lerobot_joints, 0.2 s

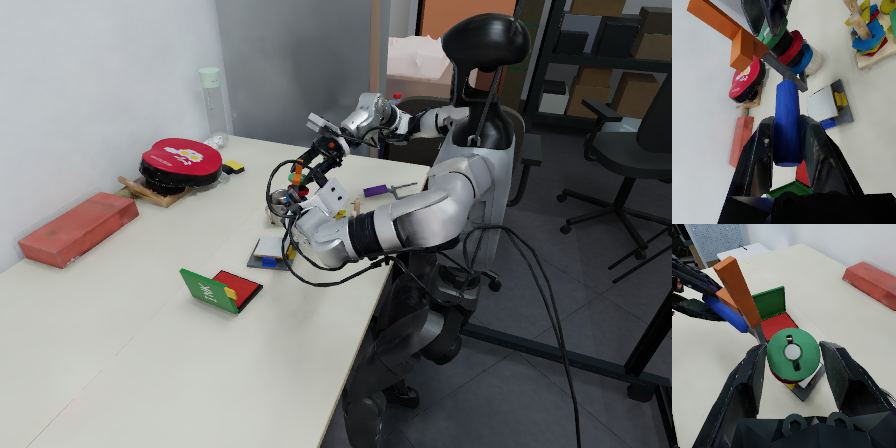R joints -69 -28 33 -16 87 59 -30, 321 86 213, 52 73 -44, 83 -56 4, 44. L joints -65 107 -87 2 -28 -51 -16, 295 193 193, 59 -71 -38, -59 -6 -81, 20. Camera -16 792 627, 28 -77 -57, -94 -35 0
{"right_j1.pos": -69.4, "right_j2.pos": -28.2, "right_j3.pos": 33.3, "right_j4.pos": -16.2, "right_j5.pos": 86.9, "right_j6.pos": 58.9, "right_j7.pos": -30.0, "right_grip.pos": 53, "left_j1.pos": -65.0, "left_j2.pos": 107.4, "left_j3.pos": -87.0, "left_j4.pos": 2.3, "left_j5.pos": -28.0, "left_j6.pos": -50.8, "left_j7.pos": -16.0, "left_grip.pos": 24}

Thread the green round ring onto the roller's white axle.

{"right_j1.pos": -69.3, "right_j2.pos": -28.2, "right_j3.pos": 33.3, "right_j4.pos": -16.2, "right_j5.pos": 86.9, "right_j6.pos": 58.8, "right_j7.pos": -30.0, "right_grip.pos": 69, "left_j1.pos": -65.0, "left_j2.pos": 107.4, "left_j3.pos": -87.0, "left_j4.pos": 2.3, "left_j5.pos": -28.0, "left_j6.pos": -50.8, "left_j7.pos": -16.0, "left_grip.pos": 9}
